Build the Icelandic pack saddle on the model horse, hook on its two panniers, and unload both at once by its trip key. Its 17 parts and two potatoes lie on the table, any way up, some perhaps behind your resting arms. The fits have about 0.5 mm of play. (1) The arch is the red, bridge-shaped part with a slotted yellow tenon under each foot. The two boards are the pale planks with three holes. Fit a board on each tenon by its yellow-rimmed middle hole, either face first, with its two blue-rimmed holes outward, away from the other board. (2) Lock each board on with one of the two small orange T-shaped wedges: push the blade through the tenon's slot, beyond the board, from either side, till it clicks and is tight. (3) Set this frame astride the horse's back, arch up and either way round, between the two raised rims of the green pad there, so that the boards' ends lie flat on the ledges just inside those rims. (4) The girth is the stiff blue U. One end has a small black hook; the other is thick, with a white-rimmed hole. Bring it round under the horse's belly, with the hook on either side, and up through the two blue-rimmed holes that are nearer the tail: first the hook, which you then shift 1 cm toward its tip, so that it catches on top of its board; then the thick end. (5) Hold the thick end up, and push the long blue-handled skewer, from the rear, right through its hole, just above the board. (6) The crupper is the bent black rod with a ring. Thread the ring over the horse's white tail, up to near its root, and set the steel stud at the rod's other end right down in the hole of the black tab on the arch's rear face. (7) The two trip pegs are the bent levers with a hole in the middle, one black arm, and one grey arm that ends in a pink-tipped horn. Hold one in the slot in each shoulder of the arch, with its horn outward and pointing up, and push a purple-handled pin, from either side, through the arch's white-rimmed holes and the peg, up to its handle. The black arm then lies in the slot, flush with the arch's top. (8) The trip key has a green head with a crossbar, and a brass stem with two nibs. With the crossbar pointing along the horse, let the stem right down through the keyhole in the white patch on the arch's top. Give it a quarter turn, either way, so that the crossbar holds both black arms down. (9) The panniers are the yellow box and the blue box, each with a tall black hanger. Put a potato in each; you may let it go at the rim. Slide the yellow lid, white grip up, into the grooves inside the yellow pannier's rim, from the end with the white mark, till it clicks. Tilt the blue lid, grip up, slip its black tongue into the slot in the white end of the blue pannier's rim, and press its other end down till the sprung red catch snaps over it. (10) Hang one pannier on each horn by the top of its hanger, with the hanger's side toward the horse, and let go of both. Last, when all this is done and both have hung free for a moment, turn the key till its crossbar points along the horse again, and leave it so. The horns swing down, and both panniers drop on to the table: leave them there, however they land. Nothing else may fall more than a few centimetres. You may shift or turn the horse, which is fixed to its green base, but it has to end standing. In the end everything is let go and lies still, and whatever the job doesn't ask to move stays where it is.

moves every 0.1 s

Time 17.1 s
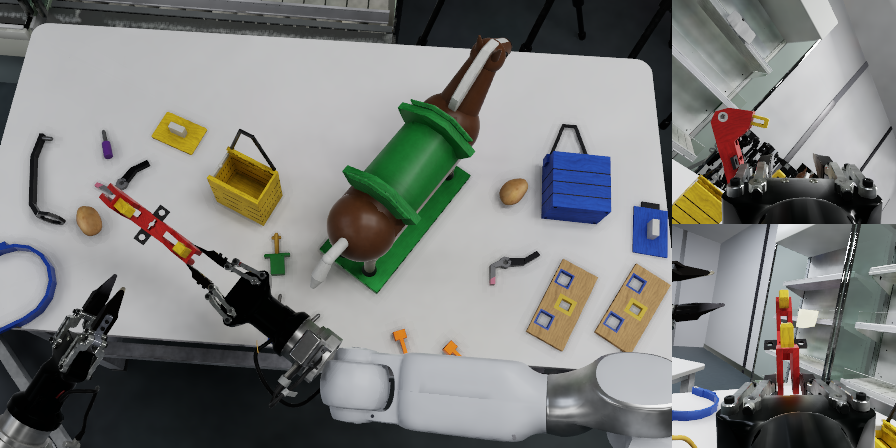C569 R445725323420493559559482578024e590702267 L430706307553472580550434444044e400734157

R505472481512492511490 Le490492497
R504480488508495507490 L501502500
R503483491505497505490
R502480490505496505490
R502481490505496504490
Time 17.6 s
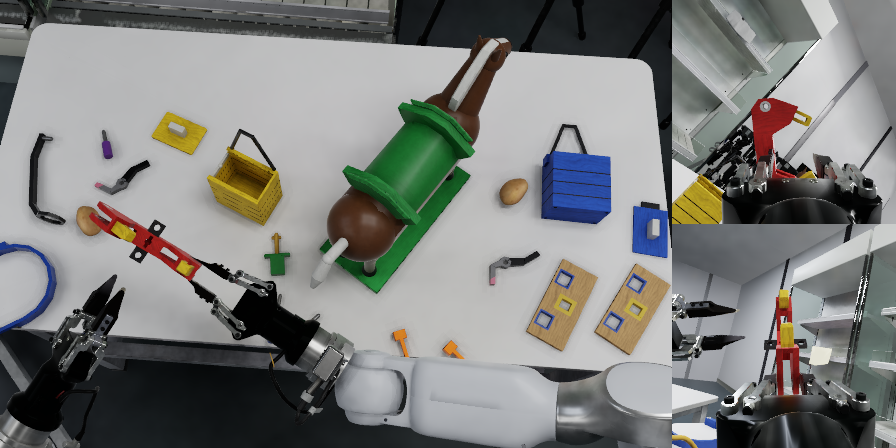C569 R447718316416479551554479581024e593703264 L430706307553472580550434444044e398733156

R502482492504498504490
R501483493504498504490
R500485494503498503490 Le494495498
R501487495503498502490e503504495 Le495495499
R501486494503498503490e503506494
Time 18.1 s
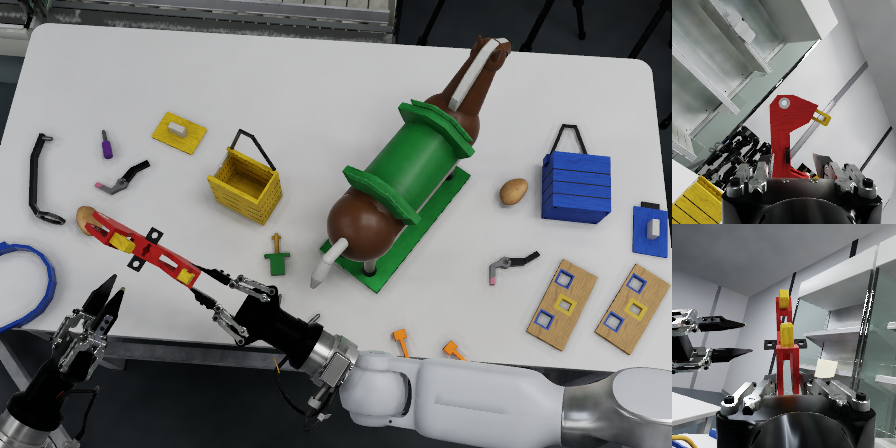C569 R447715313416474547553477582024e594703263 L430706307553472580550434444044e397732156

R501486496503499504490
R500486496503499503490
R500489499
R500490500
R500490500
R500490500
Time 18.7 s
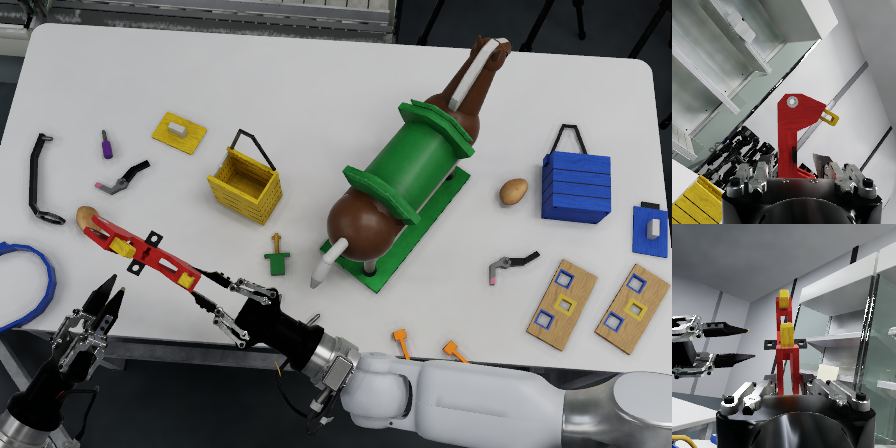C569 R448713312416472546552477582024e595704262 L430706307553472580550434444044e397732156

R500490500
R500493501
R500495501
R500497500
hold
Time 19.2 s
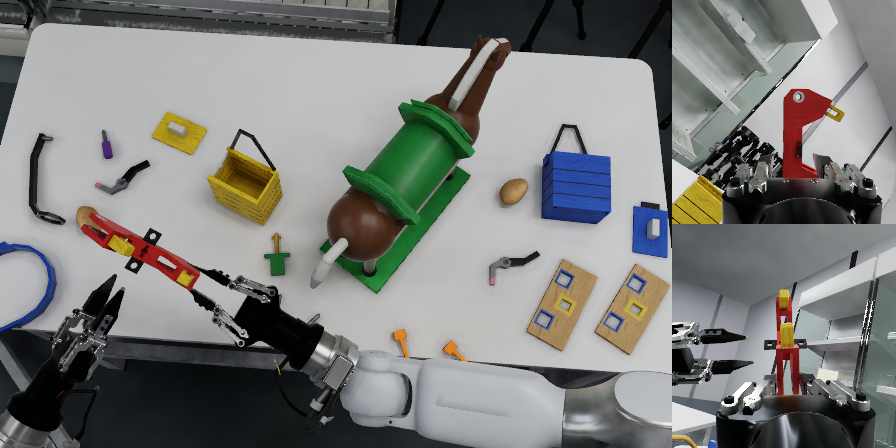C569 R448711312416471545552476582024e595704262 L430706307553472580550434444044e396732157

hold
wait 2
L506497509
L511494518499499501500
L509493512
L510492509
